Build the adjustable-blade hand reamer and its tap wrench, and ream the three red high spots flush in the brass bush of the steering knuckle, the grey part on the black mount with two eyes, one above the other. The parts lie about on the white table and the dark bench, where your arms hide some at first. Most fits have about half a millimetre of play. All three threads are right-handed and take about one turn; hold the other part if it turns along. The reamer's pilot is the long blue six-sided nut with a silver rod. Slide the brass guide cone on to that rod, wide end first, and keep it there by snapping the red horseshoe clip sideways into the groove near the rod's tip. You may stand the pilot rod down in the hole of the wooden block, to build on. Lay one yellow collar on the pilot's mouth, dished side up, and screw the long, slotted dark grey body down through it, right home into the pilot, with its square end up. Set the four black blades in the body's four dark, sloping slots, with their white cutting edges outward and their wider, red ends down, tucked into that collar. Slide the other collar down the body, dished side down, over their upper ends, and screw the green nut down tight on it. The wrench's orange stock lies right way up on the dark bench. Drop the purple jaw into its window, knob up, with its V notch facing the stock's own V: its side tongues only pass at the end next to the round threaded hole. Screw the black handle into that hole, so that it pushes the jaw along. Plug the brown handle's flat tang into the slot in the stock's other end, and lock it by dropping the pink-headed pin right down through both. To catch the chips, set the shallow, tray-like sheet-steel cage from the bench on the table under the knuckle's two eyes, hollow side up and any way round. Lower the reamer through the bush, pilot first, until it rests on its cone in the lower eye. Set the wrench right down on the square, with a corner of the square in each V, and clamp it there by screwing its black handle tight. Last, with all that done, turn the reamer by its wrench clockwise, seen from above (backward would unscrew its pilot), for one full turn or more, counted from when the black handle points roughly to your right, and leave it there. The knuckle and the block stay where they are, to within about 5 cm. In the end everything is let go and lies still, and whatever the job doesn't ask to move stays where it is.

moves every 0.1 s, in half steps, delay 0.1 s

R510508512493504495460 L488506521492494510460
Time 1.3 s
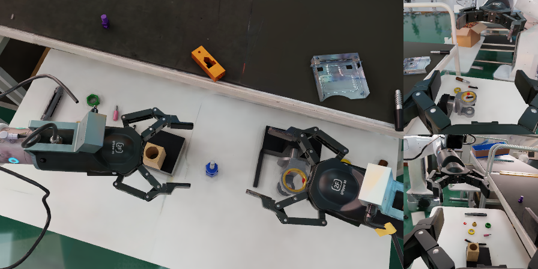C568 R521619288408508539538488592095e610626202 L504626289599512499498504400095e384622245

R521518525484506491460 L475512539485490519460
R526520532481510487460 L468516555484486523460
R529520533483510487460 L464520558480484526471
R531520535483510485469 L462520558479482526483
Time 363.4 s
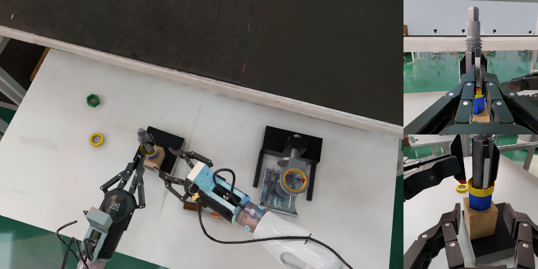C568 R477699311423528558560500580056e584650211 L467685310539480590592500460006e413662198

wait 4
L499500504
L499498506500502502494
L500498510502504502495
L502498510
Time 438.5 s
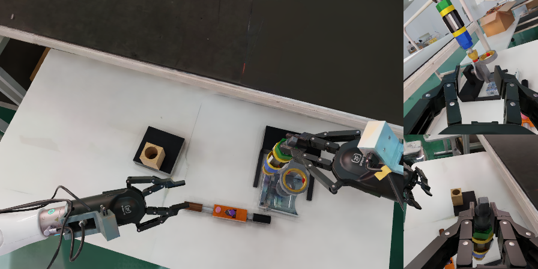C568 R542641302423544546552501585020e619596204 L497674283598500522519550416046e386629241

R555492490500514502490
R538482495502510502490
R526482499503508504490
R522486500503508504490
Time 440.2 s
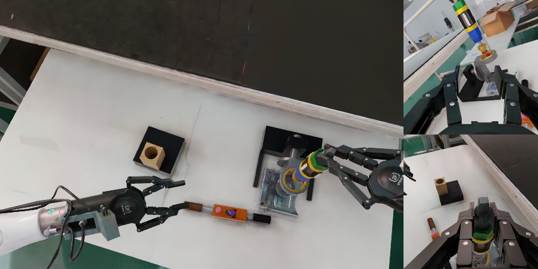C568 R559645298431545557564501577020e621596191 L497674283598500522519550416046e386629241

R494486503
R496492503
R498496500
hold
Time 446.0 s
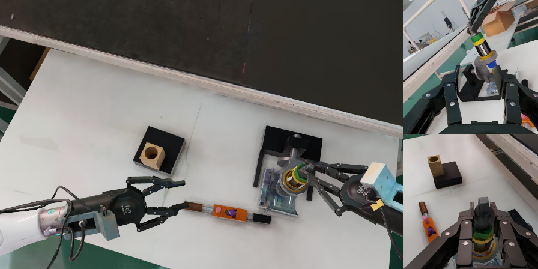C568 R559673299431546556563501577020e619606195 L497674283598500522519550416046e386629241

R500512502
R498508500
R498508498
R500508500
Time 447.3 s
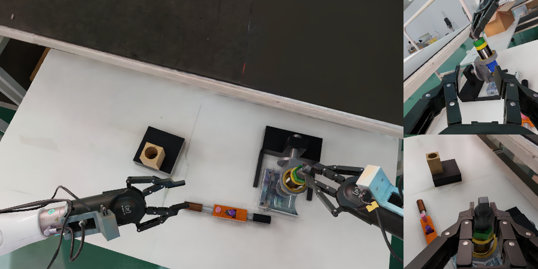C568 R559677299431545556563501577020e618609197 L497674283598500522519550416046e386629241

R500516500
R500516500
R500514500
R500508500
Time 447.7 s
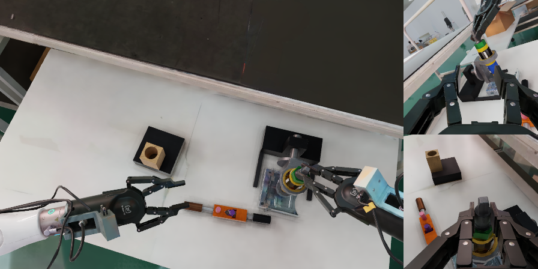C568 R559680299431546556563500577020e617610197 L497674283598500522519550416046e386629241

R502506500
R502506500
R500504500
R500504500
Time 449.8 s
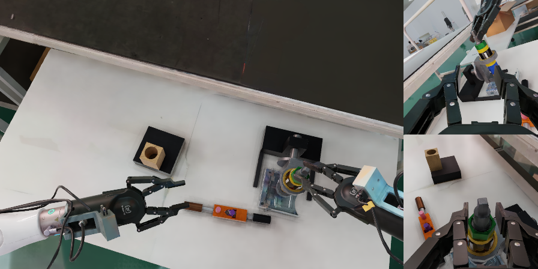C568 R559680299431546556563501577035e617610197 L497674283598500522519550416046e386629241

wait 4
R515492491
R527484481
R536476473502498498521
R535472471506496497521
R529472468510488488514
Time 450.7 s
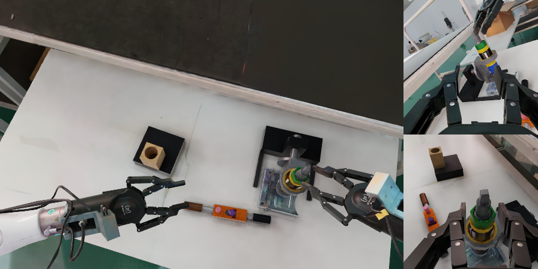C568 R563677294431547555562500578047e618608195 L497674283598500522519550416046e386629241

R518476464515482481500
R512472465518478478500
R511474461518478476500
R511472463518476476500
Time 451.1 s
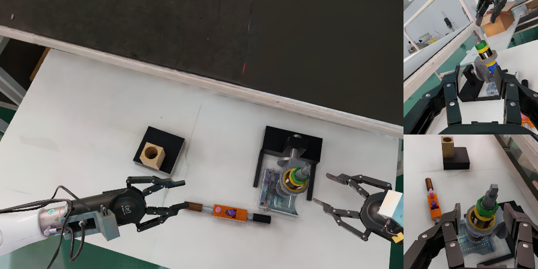C568 R567673287430551551550484585056e619604192 L497674283598500522519550416046e386629241

R513474463518476476500
R512474465518476478500
R509474462518474478500
R504480467516474479500
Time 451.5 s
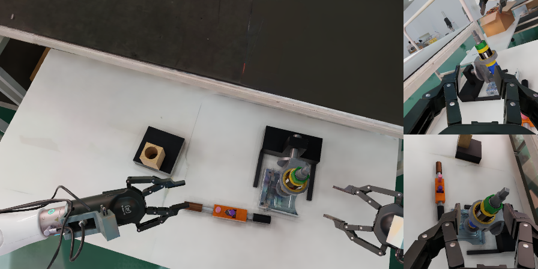C568 R569668278431556545529465589056e620600189 L497674283598500522519550416046e386629241

R499486472516472479500
R486504480514470479500
R475516488511468482500
R468522492511466482500
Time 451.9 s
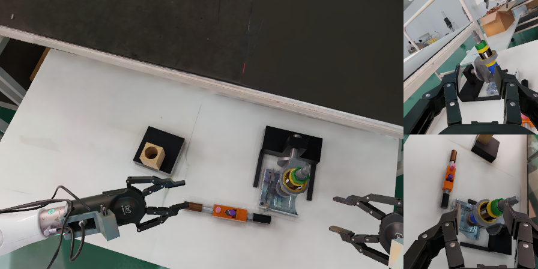C568 R568668273431563537505453588056e620598190 L497674283598500522519550416046e386629241

R468524494511466482500
R468524494511466484500
R466524494511466484500
R466524492509466484500
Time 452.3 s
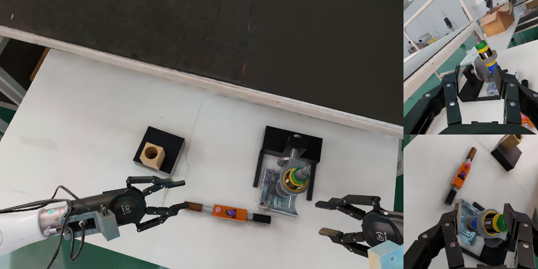C568 R562673271433569526477448582056e619598199 L497674283598500522519550416046e386629241

R468524492512464486500
R468524492512464488500
R470526491510464488500e488486545
R470524491510462488500e487482547
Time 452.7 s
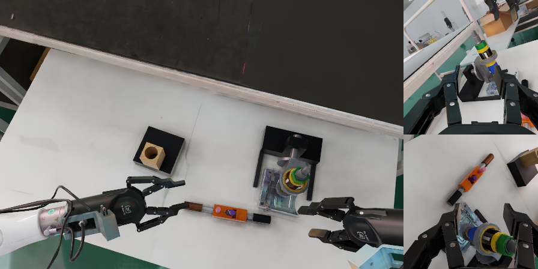C568 R557679269435575514452445569056e617599207 L497674283598500522519550416046e386629241

R469516500512464488500
R469520498512464488500
R470524493510464490500
R471522495511466492500
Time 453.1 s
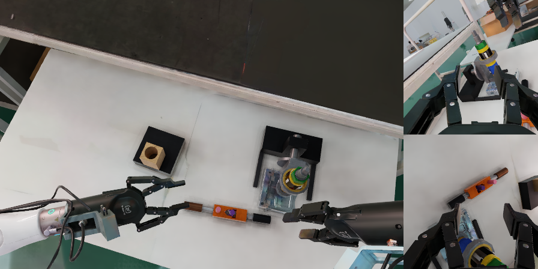C568 R551683268440580504432446549056e615597215 L497674283598500522519550416046e386629241

R472522493509466492500
R472522491509464492500e479486541
R472524491511464492500e479482541
R472520501513464492500
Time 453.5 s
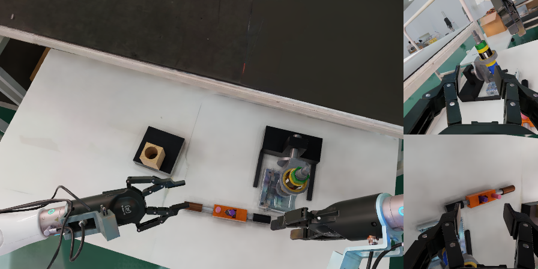C568 R547689266445583495419448526056e611596223 L497674283598500522519550416046e386629241

R472520503513464492500
R473524507515464491500
R476524511515464493500
R476526513515464493500
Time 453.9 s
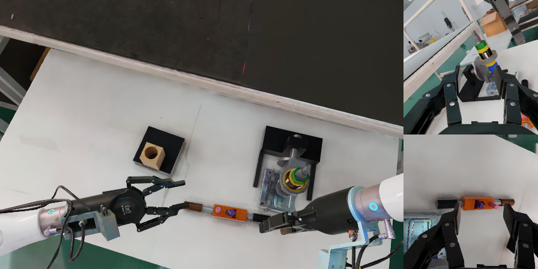C568 R542693267452587491412452499056e606595231 L497674283598500522519550416046e386629241

R476528511513464493500
R476526511513464493500e468492537
R476526511513464493500e468490535
R474522515515464493500
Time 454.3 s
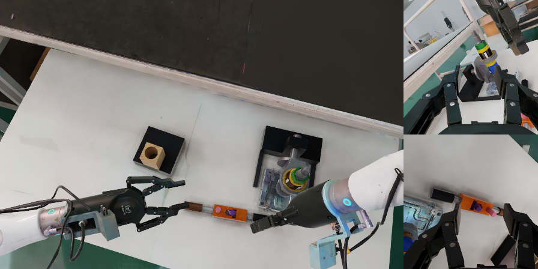C568 R538699270460591488414458471056e600595238 L497674283598500522519550416046e386629241

R474524515515464493500
R476526513515464493500
R476528511513464493500
R475526509513462493500
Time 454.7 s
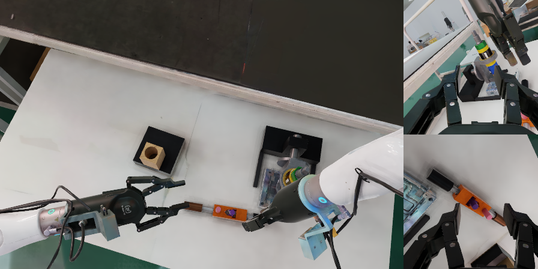C568 R534704273467594489423467446056e594595243 L497674283598500522519550416046e386629241

R476526511513462493500
R476526511511462496500
R475528509511464496500
R476528511513466493500
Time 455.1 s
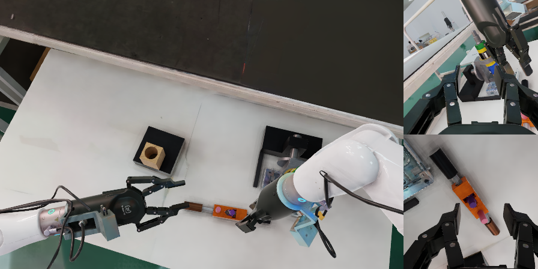C568 R530709276474596490439476424056e587597248 L497674283598500522519550416046e386629241

R476526511513462493500
R476526511511462494500
R477524508509468494500
R483516505507478497500
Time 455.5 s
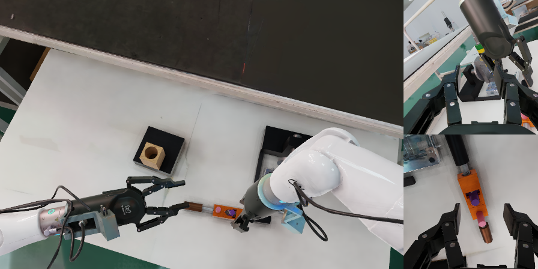C568 R526714278481598493460486409056e581599252 L497674283598500522519550416046e386629241

R484512503506482499500
R488514502506482497500
R486514503506484497500
R486512503504484499500
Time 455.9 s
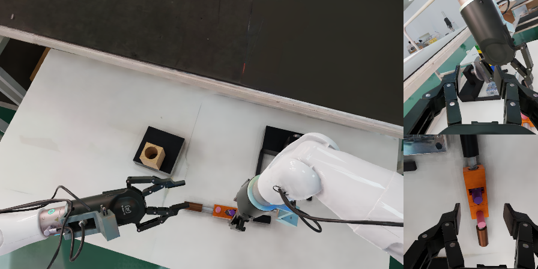C568 R524717280484599496472491404056e578600254 L497674283598500522519550416046e386629241

R490508502502488500500
R493508503504490497500
R491510504504486497500e488518502
R490508500502490500500e492518501
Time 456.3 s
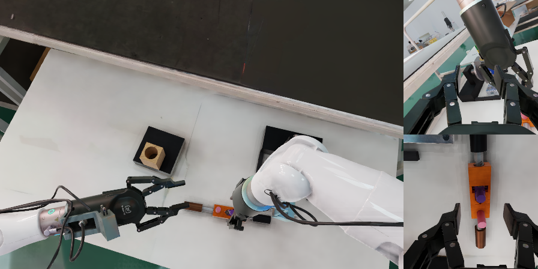C568 R522718281485599497481495402056e576601254 L497674283598500522519550416046e386629241

R495506497
R499502496
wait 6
R498514500502500500500
R498526500504500499500
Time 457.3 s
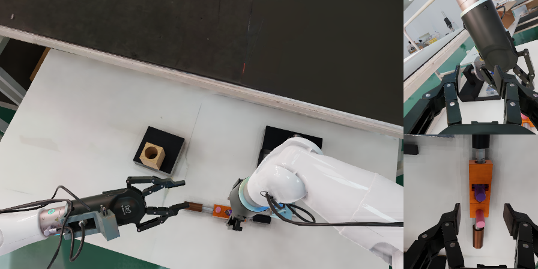C568 R521720281486599498484495401056e575603254 L497674283598500522519550416046e386629241

R498534498504500499500
R498532500
R498524498502500500500
R496520501
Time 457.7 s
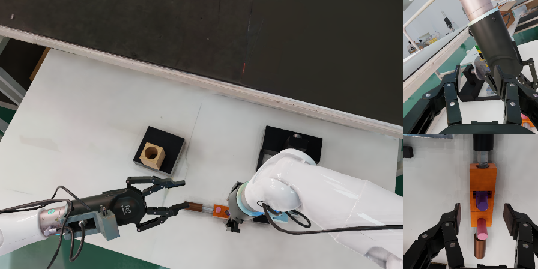C568 R521726281486599500483498401056e575607254 L497674283598500522519550416046e386629241

R494516499
R496516499e499522494
R498514500e499522494
R498514498
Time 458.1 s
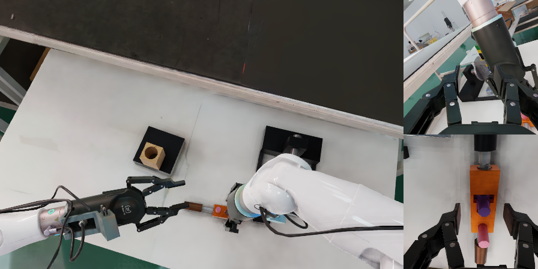C568 R521729281486599501483498401056e574610253 L497674283598500522519550416046e386629241

R496514499
R496510501
R498504500
hold
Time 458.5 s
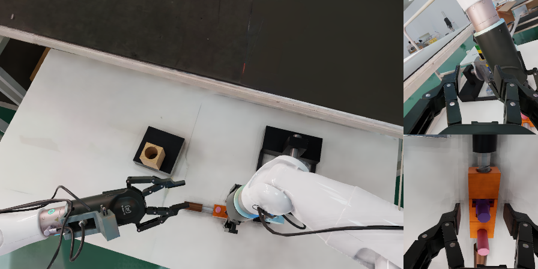C568 R520731281486599500483498401056e574612253 L497674283598500522519550416046e386629241

hold
hold
R498500500502498500460
R498500500502498500460
R498500498500500500460
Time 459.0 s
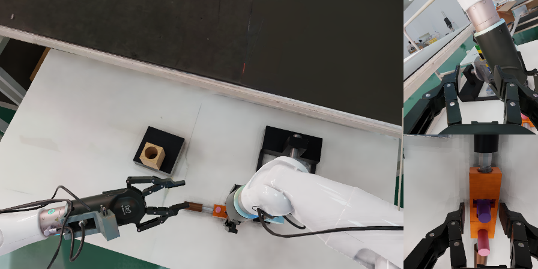C568 R520732281486599501484499401038e574612253 L497674283598500522519550416046e386629241

R500500500500500500469
R500500500500500500469
R500500500500500500469
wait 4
R500484500500502500490 L504500501487500498500
R502466500 L509500502475500495500
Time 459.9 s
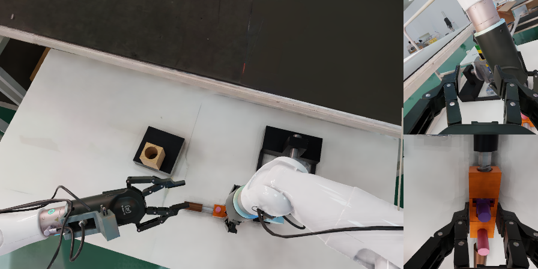C568 R520731281486599501483499401032e574612253 L497674283598500521519549415046e386629242

R504452501496512501490 L509498504470500493500
R507448505494522499490 L511500504468500494500
R511446502491528498490 L513500504466500492500
R511444502491530498490 L513500504464500493500
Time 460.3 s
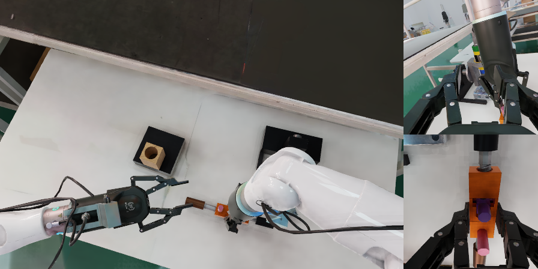C568 R522723280487599498472495404032e575606254 L499674283598501521520527406046e386628243

R509444502493532497490 L513500504464500493500
R508444500493534497490 L513498504464500493500
R508444500493532495490 L513500504464500491500
R508444500493532495490 L513500504464500491500e504508499
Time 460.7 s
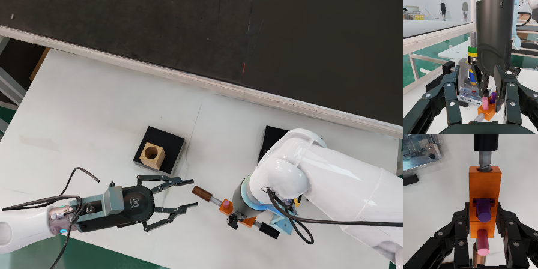C568 R524712279489599495449490415032e574599255 L502674284598501521521498402046e387628245

R508442500495532495490 L513500502466500492500e502504498
R510444500495532497490 L513502502468500494500
R510444500495532497490 L513500502466502494500
R510444500495534495490e494436501 L513498504464500493500
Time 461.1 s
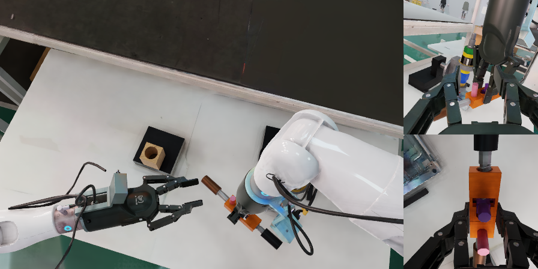C568 R527701278491599493429488430032e574591256 L504674285598500521520472406046e388629245

R511444502497534494490e492428500 L513500504464500493500
R507442505499534494490 L513502502462500493500
R509444502499532494490 L511500506466500492500
R512446500497532494490 L511500504466500492500
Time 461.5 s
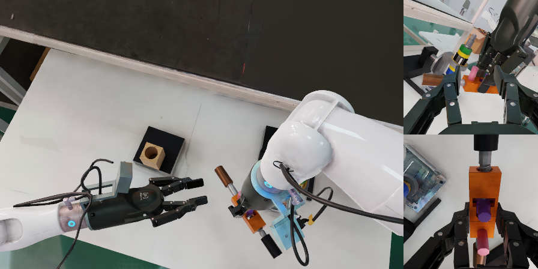C568 R529691278493599492413490452032e573580255 L507673285598500520517446418046e390628247

R512446500497534494490 L513498504466500492500
R510446500499534494490e488436488 L513498504464500493500
R508446499499532494490e485430487 L513500504464500493500
R509442502501534494490 L513500504464500493500e502504500
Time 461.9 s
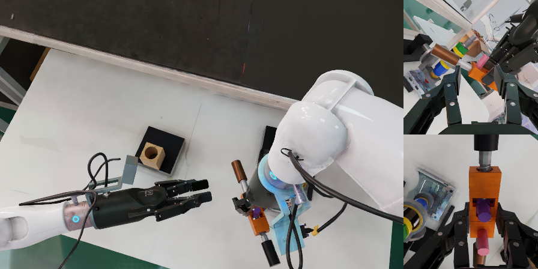C568 R532681277496599490403493475032e571571254 L509673286598500520513425435046e391629249

R509444502503534493490 L513500504466500492500e502504498
R512446500501532494490 L513500502468500494500
R510448500501530494490 L513502502464500493500
R510452498503530493490e482446479 L513500504464500493500
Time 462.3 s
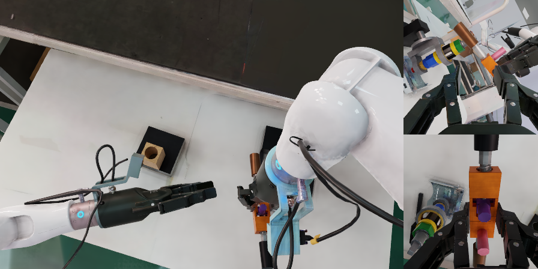C568 R534670277498600492400498501032e569561251 L512673287598500520509410457046e392629249

R510450498503532493490e483442475 L513500504464500493500
R508446500503534493490 L513498504464500493500
R511454504505532495490 L513500504464500493500
R515464505505532493490 L513500504464500493500
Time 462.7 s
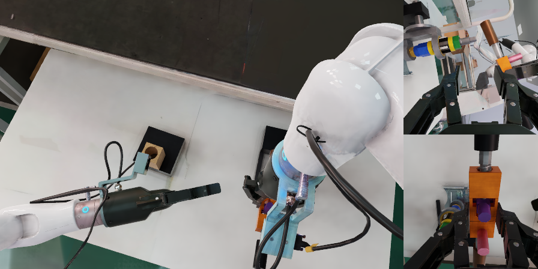C568 R536660276501600493403502525032e566552247 L514673288598500520503401484046e394629251

R521478512505534495490 L513500504464498493500
R524490518505534495490 L513500504466498492500
R527502523505534495490e493486493 L513500504466500492500
R528506527506534497490e493490495 L513500504464500493500
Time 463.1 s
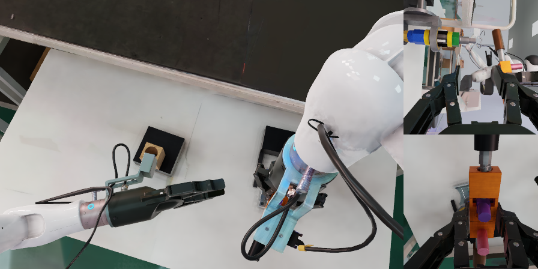C568 R541657278504600496413505549032e566549245 L517673289598499521497401511046e395629252

R526508530506534497490 L511500504464500493500
R526508530506534497490 L513500502464500493500
R530512529506534497490 L513500504466500492500
R530512529507534495490 L511500504466500492500
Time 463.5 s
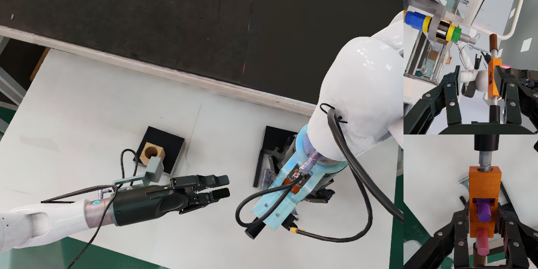C568 R546659284505600498429505570032e565548245 L519673289598499521491408537046e397629254

R530512531507534495490 L511500504466500492500
R530510531507532497490 L513498504464498493500e500502500
R532512529507532497490 L513498504464500493500e500502498
R532512529507534497490 L511502504464500493500
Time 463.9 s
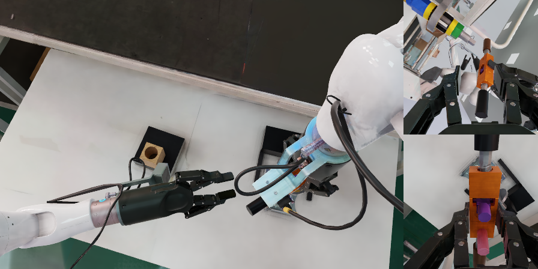C568 R552662290508600501448503586032e565550246 L522673290598499521486422561046e398630255

R530512529507532497490 L511504504468500494500
R525510526507526497490 L511502502470500493500
R518508519506518499490 L509500502477498496500
R515508513504512499490 L506500501481498497500
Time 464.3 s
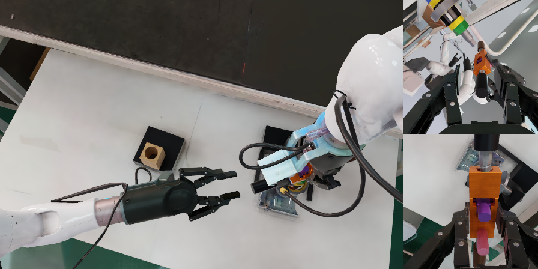C568 R558665295511599504468500595032e566551247 L524674291598499522483439577046e399630255

R512508512502512500490 L505500503483500495500
R512508512502510500490e507516507 L503502504485500497500
R510508510502510498490e509514506 L504498501485500497500
R507506505502506500490 L504500501489500498500
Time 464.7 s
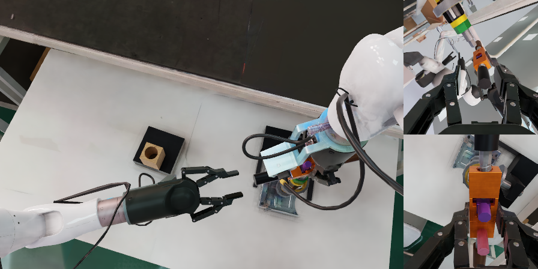C568 R560666297512599505476498597032e566553248 L525674291598499522481449584046e400630256

R504506501 L503502504491500498500
R502510502 L504502501487500498500
R503506506 L502500502492498500500
hold
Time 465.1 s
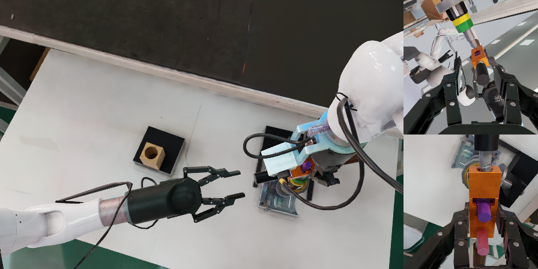C568 R560668297512599505477498597032e568554248 L527674291598499522480456588046e400630256

hold
hold
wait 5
R502504500500500498490
R502508500
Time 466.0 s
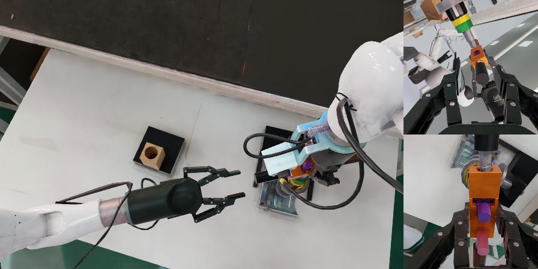C568 R561668297512599505477498597032e568555248 L526674291597500522480457588046e400630256

R500512500
R500512498498498498490
R499508496
R499504496
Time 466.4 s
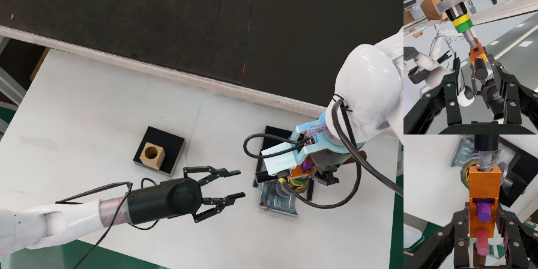C568 R561670298513599505477498597032e567556249 L526674291597500522480457588046e400630256

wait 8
R500502500
R500502500
R500502500
R500504500
R500504502
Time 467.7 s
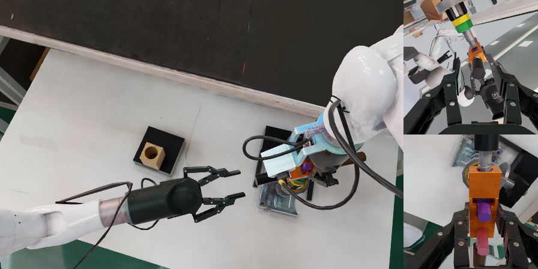C568 R561671297513599504477499597032e567556249 L526674291597500522480457588046e400630256

hold
R500502502
R501502504e507512505
R500504502e507512505
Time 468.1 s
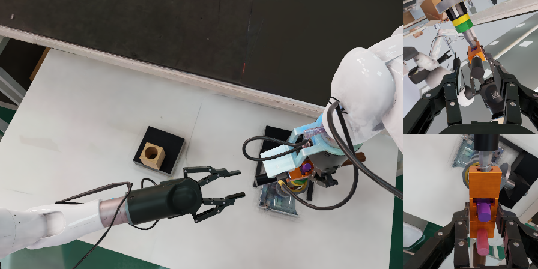C568 R561671297513599504476499597032e567556250 L526674291597500522480457588046e400630256

R502504498
R502502498
R500502500
R500502500
